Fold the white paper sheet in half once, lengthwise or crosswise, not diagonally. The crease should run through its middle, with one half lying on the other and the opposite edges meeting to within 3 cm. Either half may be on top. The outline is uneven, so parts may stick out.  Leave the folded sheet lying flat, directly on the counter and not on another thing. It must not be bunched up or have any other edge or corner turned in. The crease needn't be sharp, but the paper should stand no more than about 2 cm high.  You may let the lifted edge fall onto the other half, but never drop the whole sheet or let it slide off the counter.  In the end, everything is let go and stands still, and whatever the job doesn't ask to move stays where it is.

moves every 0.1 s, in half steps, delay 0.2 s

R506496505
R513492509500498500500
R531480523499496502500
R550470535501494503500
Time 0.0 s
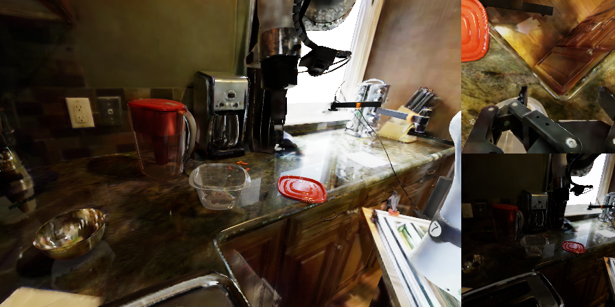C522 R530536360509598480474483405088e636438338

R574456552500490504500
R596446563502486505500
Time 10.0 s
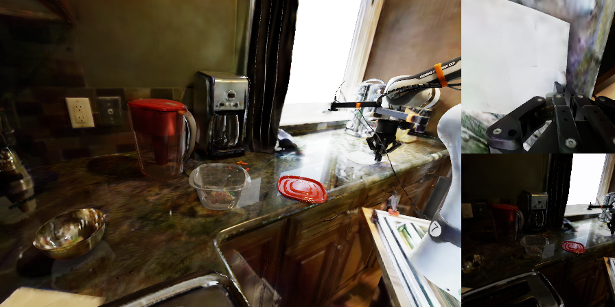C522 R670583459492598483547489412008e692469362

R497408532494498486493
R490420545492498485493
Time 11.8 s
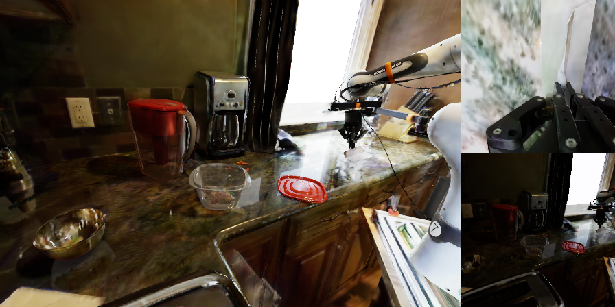C522 R654579485508597478549477416008e678476390

R514494516499506488493
R514496516499504488493
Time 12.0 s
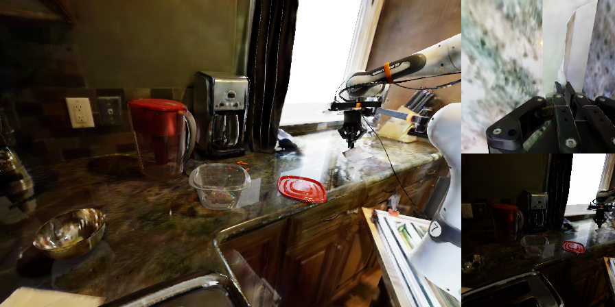C522 R654579485508597477549477416008e678476391

R512496515499504488493
R509496514500504491493
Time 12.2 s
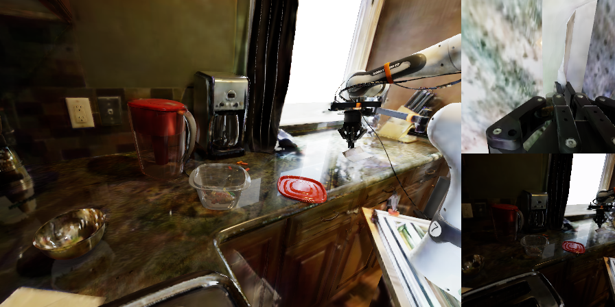C522 R654579485508597477549476416008e678477391

R504498509499502493493
R503498506
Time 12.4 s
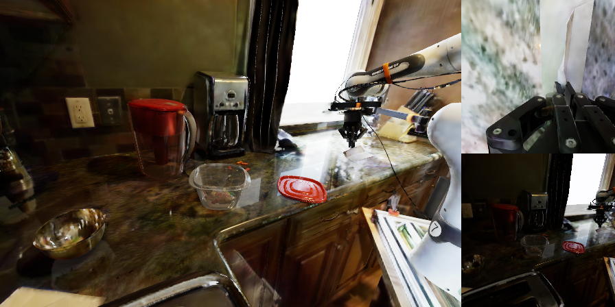C522 R655579486510597477547475416008e678477391

hold
hold
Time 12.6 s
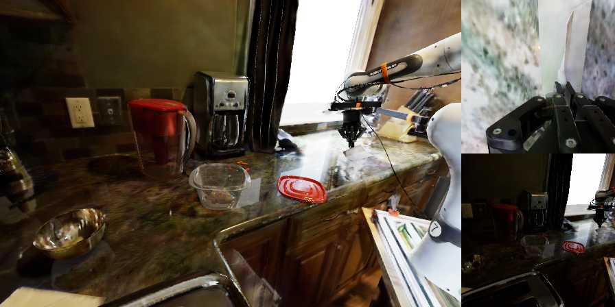C522 R655579487512597477546474415008e677477392

hold
hold
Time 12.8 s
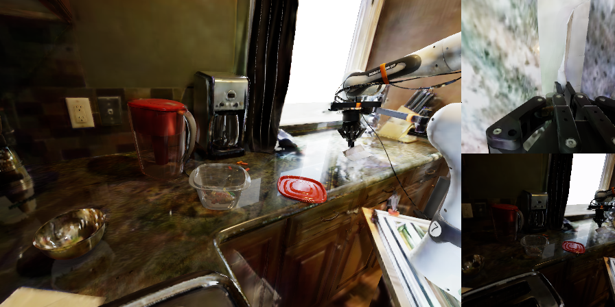C522 R655579488513596477546473415008e676477393

R498500499502500501523
R496500503502500501523
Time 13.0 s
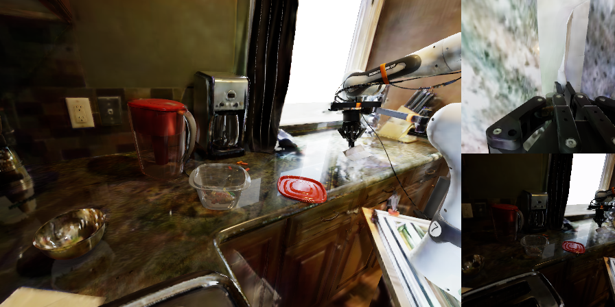C522 R656579488513596477546473415008e676478393

R495492506504500502528
R492486507505500503519
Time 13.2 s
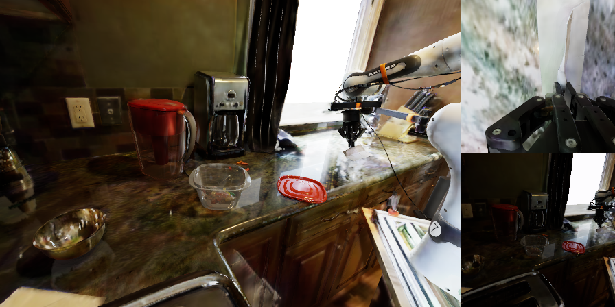C522 R656579488513596477546473415014e676478393

R494466512510498507526
R494446515515498510517
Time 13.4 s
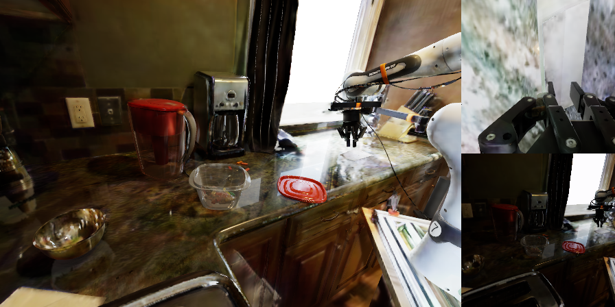C522 R656579488513596477546474415031e676478393

R507424513520496513530
R520408506522496514523
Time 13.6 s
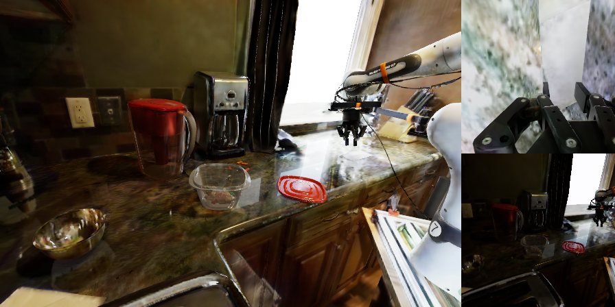C522 R655577489512597478546475415041e677477392

R536398492523494512525
R542396479522494514517
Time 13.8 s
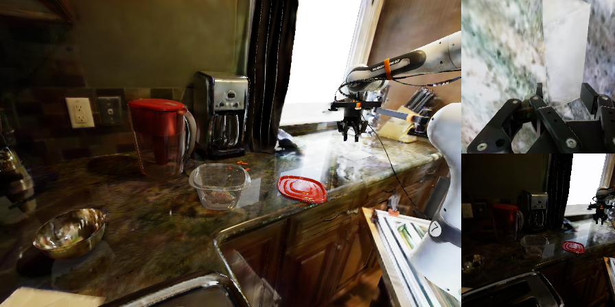C522 R656572491509598483546481413057e678476390

R542404472520494513516
R536416469519494512508
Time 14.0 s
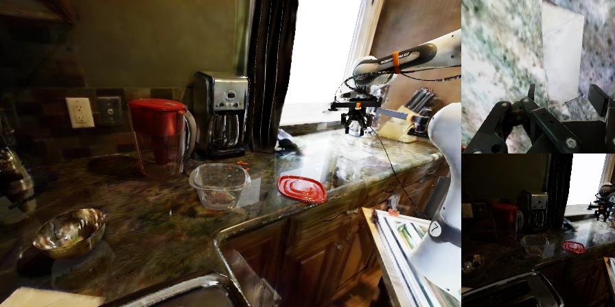C522 R659564492506599489547487412074e681474386

R522440471514494507510
R508460475511494506500
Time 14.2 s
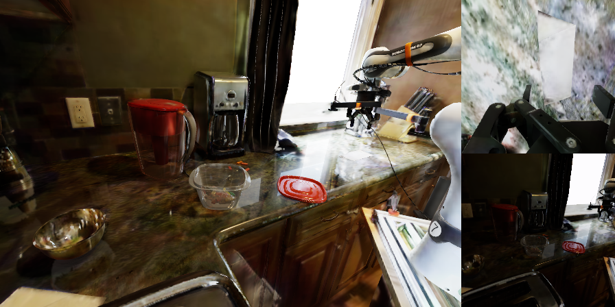C522 R664556492503600494547493412083e683471380

R493482478507494504500
R485496481504494502500
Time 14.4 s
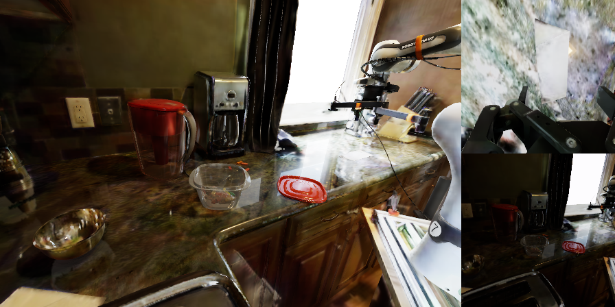C522 R667551491501600498546497412088e685468375

R484502483502494501500
R483502485501494503500
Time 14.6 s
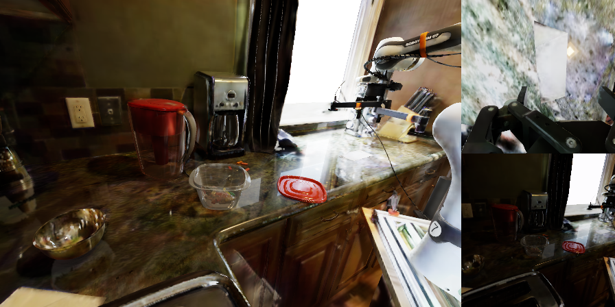C522 R668549491501600499547499411089e685468374

R487500486501494503500
R487500486502494501500
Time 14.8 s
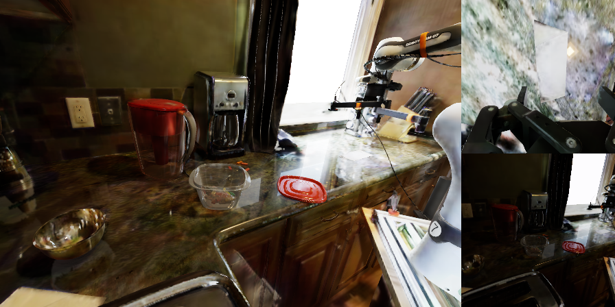C522 R668549490501600499547499412089e685467373

R491500486
R497498489
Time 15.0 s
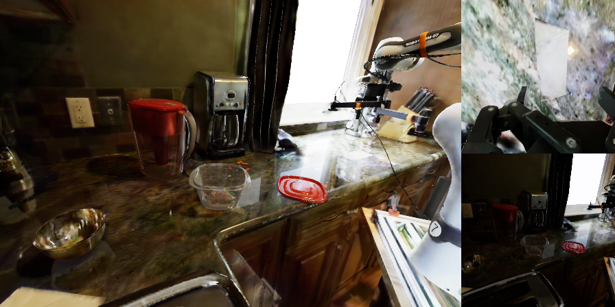C522 R667549490500600499548499412089e685467373

R499498493
hold
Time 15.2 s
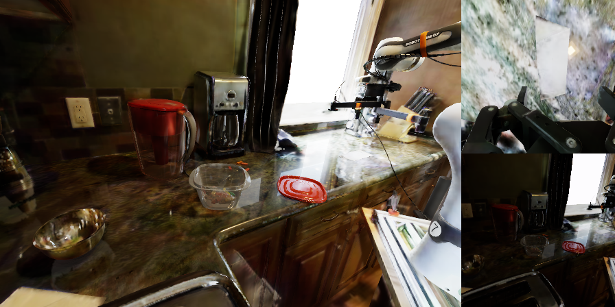C522 R666550489500600500549500413089e684466372

hold
hold
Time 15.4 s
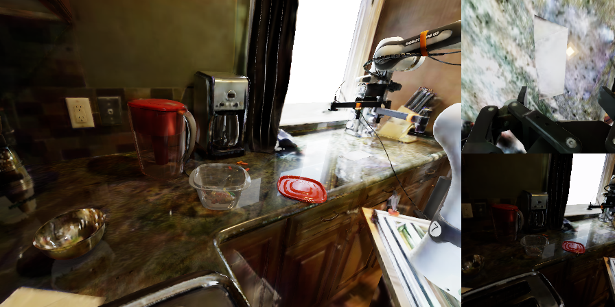C522 R666549488501600500549499413089e684465371

hold
hold
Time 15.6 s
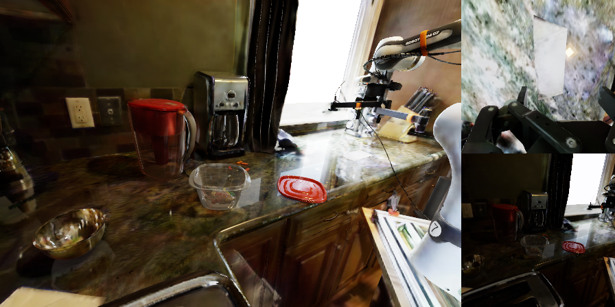C522 R666549488501600500549499413089e683464371

hold
hold
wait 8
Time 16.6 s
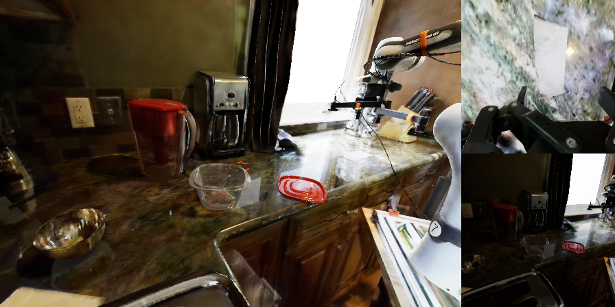C522 R666549488501600500549499413089e684465371

done
